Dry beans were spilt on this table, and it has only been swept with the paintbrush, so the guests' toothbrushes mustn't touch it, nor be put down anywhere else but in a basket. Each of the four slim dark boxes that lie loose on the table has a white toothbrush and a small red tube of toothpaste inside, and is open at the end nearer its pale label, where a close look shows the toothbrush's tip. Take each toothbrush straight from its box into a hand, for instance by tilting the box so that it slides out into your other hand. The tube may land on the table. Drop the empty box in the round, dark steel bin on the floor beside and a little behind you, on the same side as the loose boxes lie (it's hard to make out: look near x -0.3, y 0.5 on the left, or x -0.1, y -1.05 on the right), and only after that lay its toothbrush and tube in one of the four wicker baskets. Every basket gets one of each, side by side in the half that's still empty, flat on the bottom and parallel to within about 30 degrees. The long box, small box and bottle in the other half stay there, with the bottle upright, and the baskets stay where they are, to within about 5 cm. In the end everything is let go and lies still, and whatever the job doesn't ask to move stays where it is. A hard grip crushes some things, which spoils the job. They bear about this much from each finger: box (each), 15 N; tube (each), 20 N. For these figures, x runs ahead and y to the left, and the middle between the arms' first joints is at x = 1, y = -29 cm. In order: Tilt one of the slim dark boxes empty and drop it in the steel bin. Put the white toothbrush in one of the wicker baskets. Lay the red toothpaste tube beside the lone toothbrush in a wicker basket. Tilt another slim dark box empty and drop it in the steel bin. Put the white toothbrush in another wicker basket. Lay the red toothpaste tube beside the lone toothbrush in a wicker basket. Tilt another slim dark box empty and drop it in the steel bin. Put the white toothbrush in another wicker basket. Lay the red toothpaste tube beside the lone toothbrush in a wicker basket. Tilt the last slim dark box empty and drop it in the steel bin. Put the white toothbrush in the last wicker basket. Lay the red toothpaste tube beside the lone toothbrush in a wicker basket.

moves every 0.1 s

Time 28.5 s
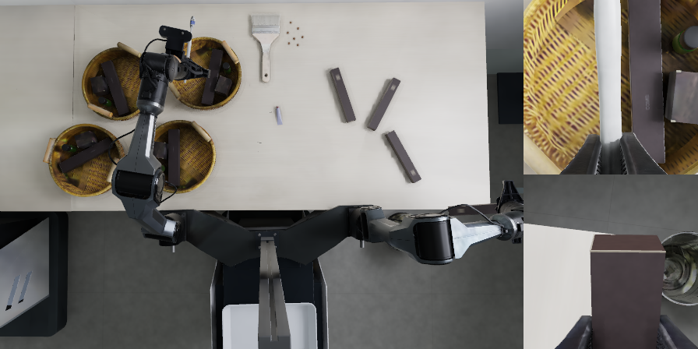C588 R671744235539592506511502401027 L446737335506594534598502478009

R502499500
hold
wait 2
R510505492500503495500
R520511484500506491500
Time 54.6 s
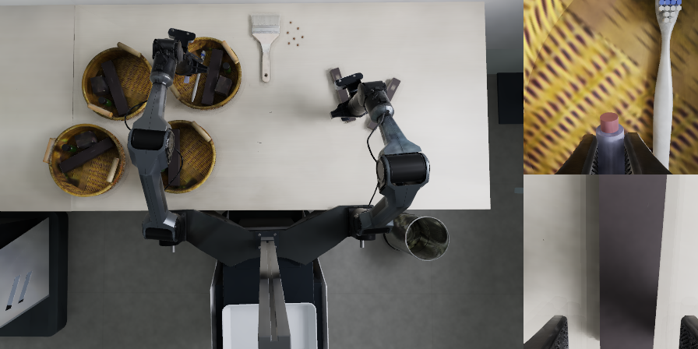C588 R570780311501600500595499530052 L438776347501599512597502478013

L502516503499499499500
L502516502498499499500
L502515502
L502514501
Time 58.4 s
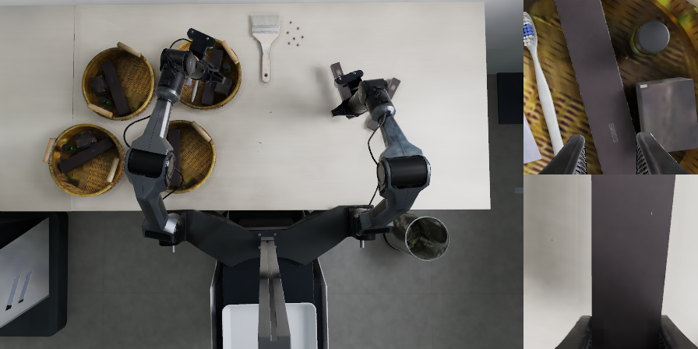C588 R570775313501600502594498534027 L457756339514596524589498455024

R496480505504478497500 L534496478503513497500
R496488507504475496500 L533497477503513497500
R497490508505473495500 L532497476503513497500
R496489510506473495500 L531497475503513498500
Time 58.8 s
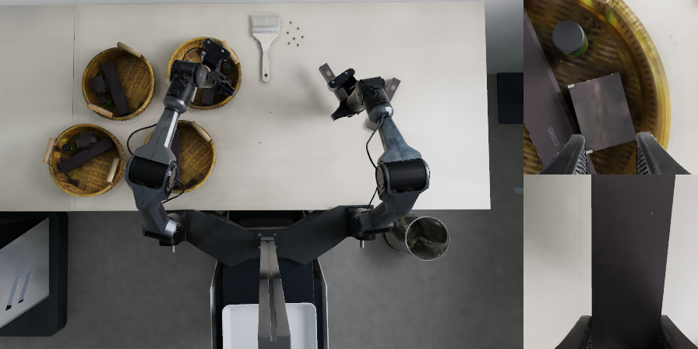C588 R568772314503600504582495557027 L467755331520595524582497443024

R496489511506473496500 L531497474503513498500
R495489513507473496500 L530498473503513498500
R495489514507473497500 L529498472503512497500
R495489515508473497500 L527498471503512497500
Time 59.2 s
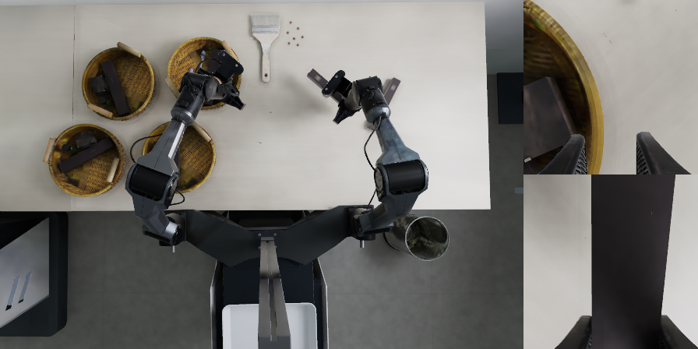C588 R566770316504600509562490578027 L476755323526594524574497432024

R495489514508473497500 L526499470503512497500
R495489515508473497500 L525499469504512498500
R494490514508473497500 L524499468504512498500
R494490514508473497500 L522499468504512498500
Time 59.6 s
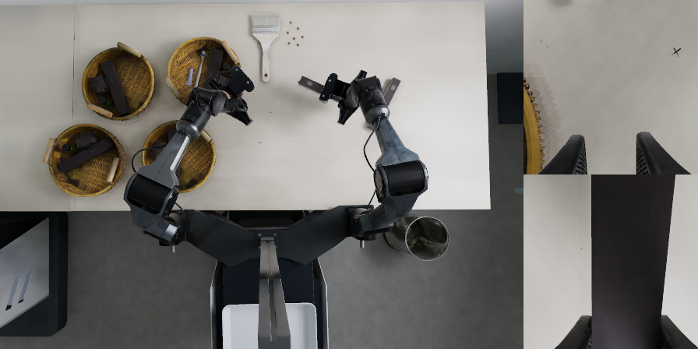C588 R564769319502599515537485592027 L484755314531592523564497423024

R494490514509473498500 L521500467503512498500
R493490514509474498500 L521502467503512498500
R492491514509474499500 L521504467504512498500
R492493512508474499500 L523509471504511498500
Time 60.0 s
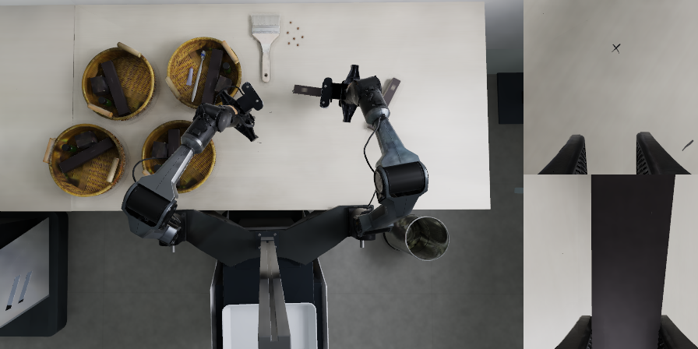C588 R562768322499597522509478597027 L490756304536591522554499416024

R492493512508474499500 L525513475504510498500
R492494512508475499500 L526519486503507498500
R493494512509475499500 L526522493502505498500
R491494510509476499500 L523526501
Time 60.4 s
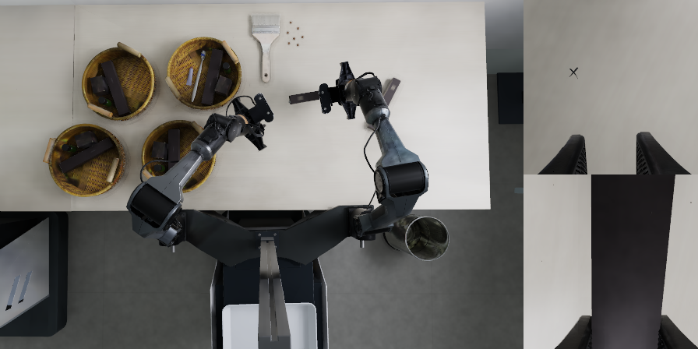C588 R559767325492596528480471594027 L499761300540589522547501412024

R490495508508479499500 L520527503
R490495505506484499500 L516521504
R489496500504488500500 L514514505
R488496497503492500500 L512509504
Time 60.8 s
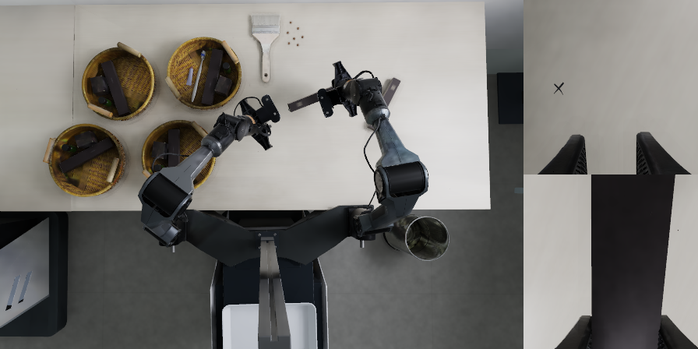C588 R556767326488594530464467587027 L503769301539589521547500412024

R487496495502494501500 L510508503
R488496496502495501500 L509507502
R490496496502496501500 L508506502
R491496497502497501500 L508506501
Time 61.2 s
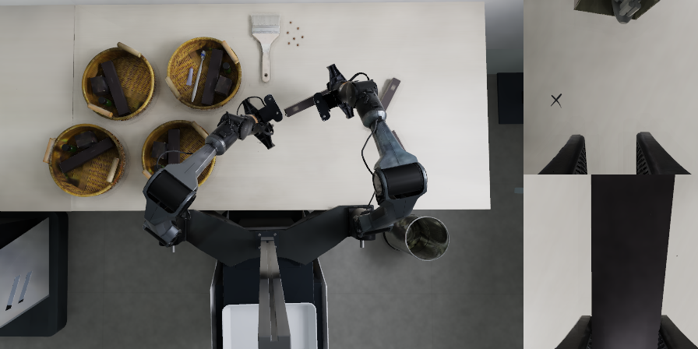C588 R553767325486594530459467585027 L504771302540589521547500412024

R491496497502497501500 L508505501
R490496497502497501500 L508506501
R493496498502498501500 L506503501
R496496499 L505502500
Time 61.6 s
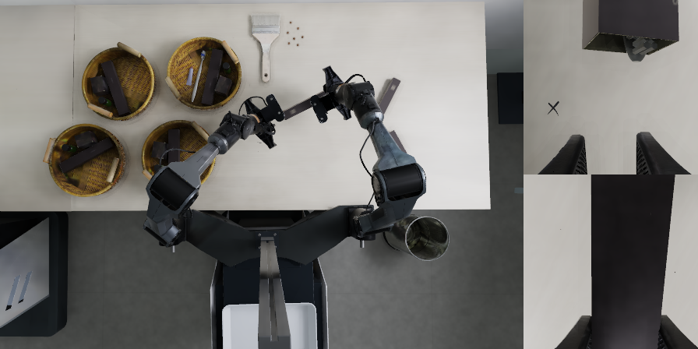C588 R550767324485594529457467584027 L505773302540589521547500412024

R498496500 L504500499
R499496501 L504500499
R499496501 L503500499
R499498500 L503500499
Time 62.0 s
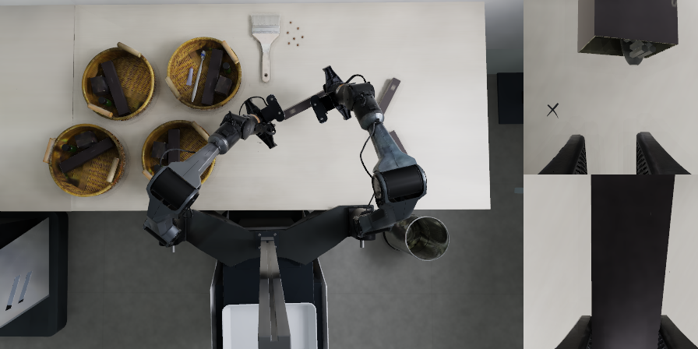C588 R550766324484594531457465583027 L506773302540589521547500412024

R500499500 L503500499
L502500500
hold
hold
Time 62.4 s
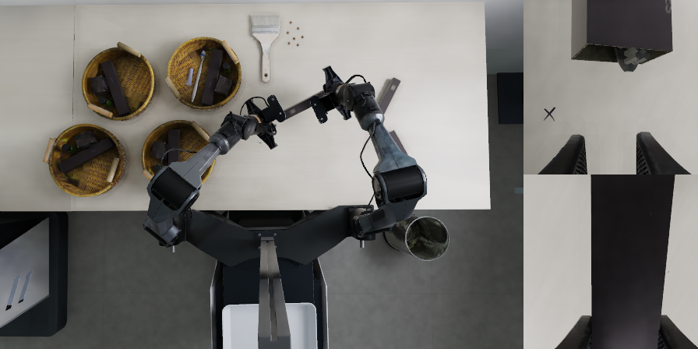C588 R550766324484594531457465583027 L506773302540589521546500411024

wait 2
R503498503501499499500 L501506501500500501495
R505496507501498498500 L503511502500500500495
R506492507502499496500 L504516502500500500494
R506489506502499495500 L504518502500500500494
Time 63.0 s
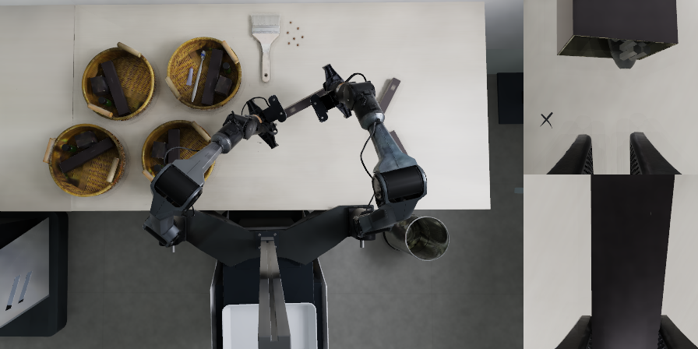C588 R550764325485593533456464582027 L507777303540589521546500411017

R508488503502500492500 L504518502500500500494
R508485501503500491500 L504517502500500500494
R506481501504501490500 L503511502500500500495
R506478501504501489500 L502505501500500500495
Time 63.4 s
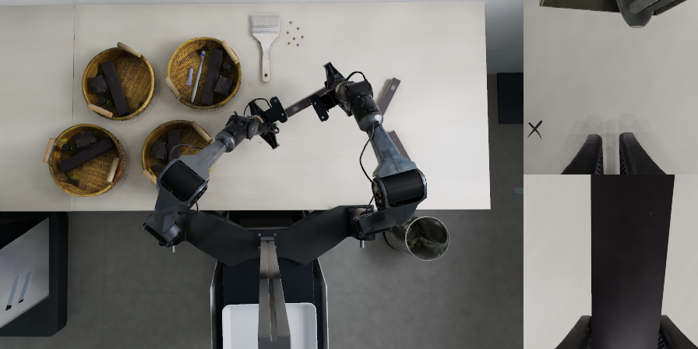C588 R552760326493593537452465580027 L508782303540589521546500411007

R506473502505501487500 L501501500500500500495
R507470501506501486500 L500500500500500500495
R506466500508501484500
R505463499508502483500
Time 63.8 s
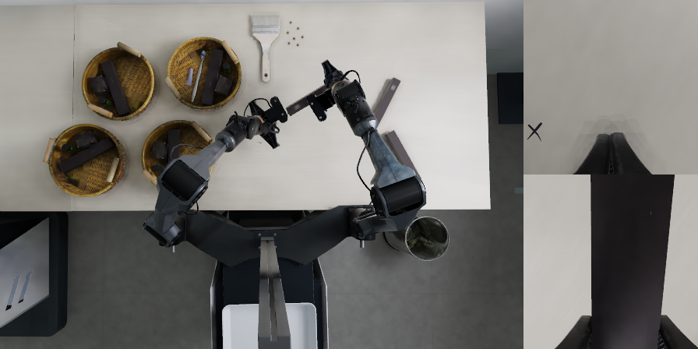C588 R552751326505590543446466577027 L508782303540589521546500411000

R500462497509502482500
R496462495509502482500
R493464493509502482500 L500500500500500500507
R491465492509503482500
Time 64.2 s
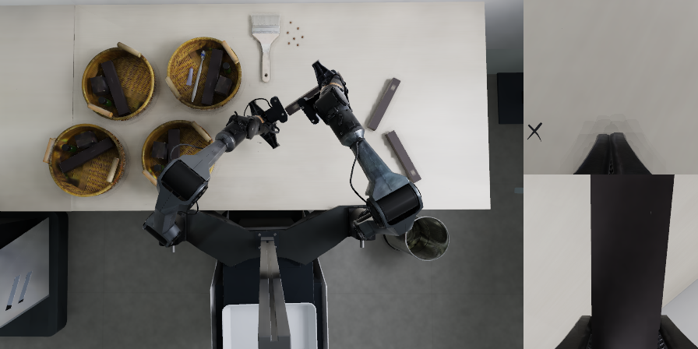C588 R548740325521583552440469573027 L508782303540589521546500411000

R496475495507503487500
R502485498504503492500
R506493500502503496500
R506495501501503497500
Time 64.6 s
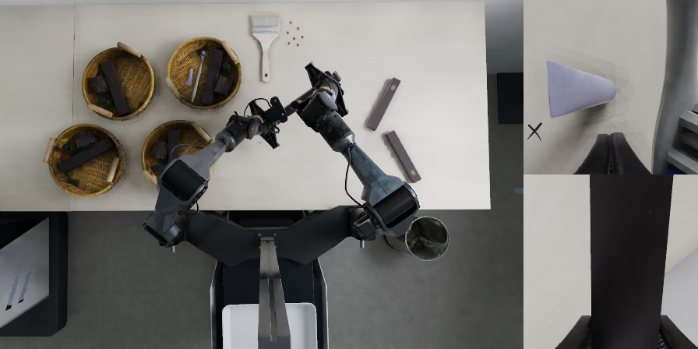C588 R547736324527579556438470572027 L508782303540589521546500411000

R511506504498502503500
R517517508495502509500
R519527510492501514500
R516534510491499517500
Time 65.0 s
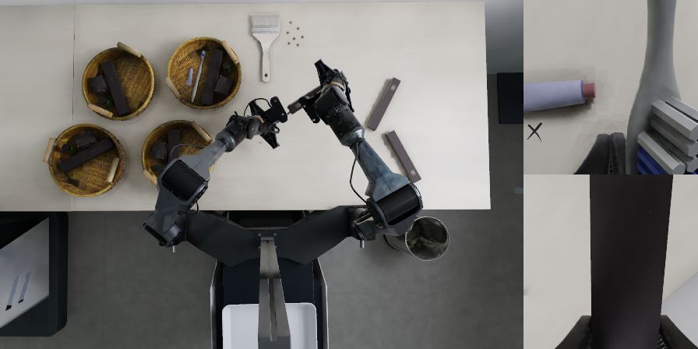C588 R552740326521584550443469576027 L508782303540589521546500411000

R512536508491499518500
R509537507492499517500
R505529505494499512500
R503526505494499510500
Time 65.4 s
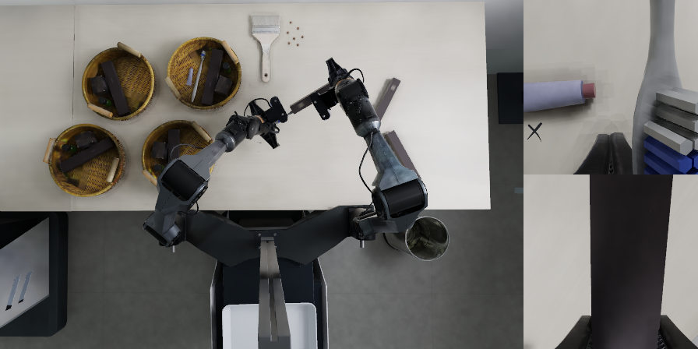C588 R555749327506590543448466578027 L508782303540589521546500411000

R502524504495499509500
R502523504495499508500
R502521503496499507500
R502518502496500506500
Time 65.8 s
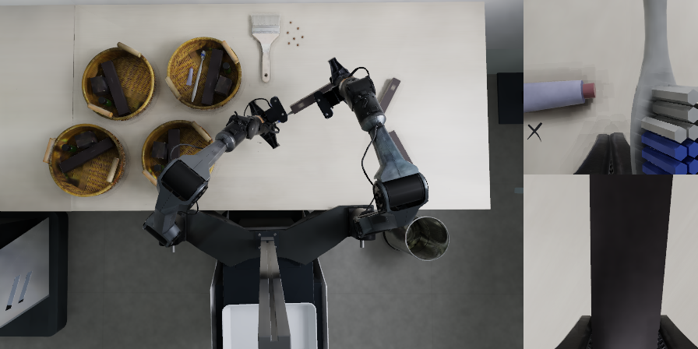C588 R556755328498592539450465579027 L508782303540589521546500411000

R503515502497500505500
R504514502497500505500
R504514503497500504500
R505514503497500504500
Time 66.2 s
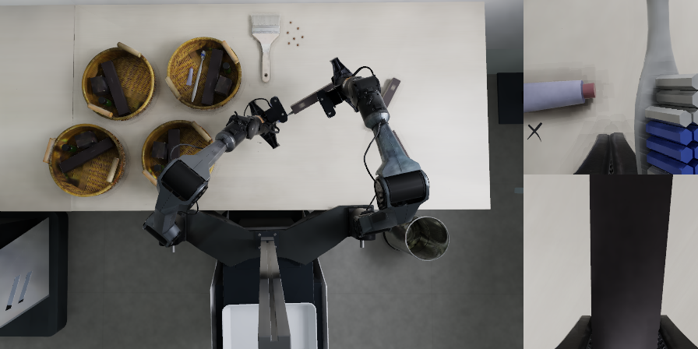C588 R557758328493593536452465580027 L508782303540589521546500411000

R504512502498500503500
R503509502
R502507502
R501506501
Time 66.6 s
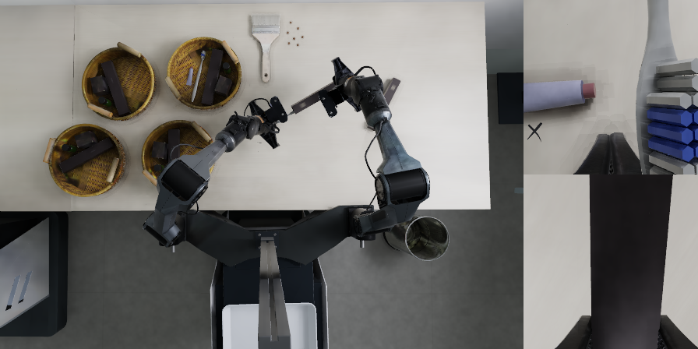C588 R557759329491593536452465580027 L508782303540589521546500411000

R501506501
R501506500
R501505500
R501503500
